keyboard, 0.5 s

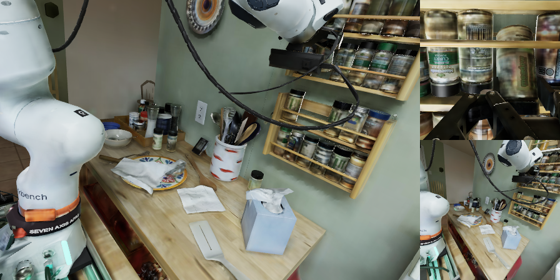R 322 -63 709, 72 15 68, -69 1 72, 48. Camera 514, 6 37 93, 98 -17 0

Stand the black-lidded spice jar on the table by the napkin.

> a45 r12 s32 k5 q4 j5 x40
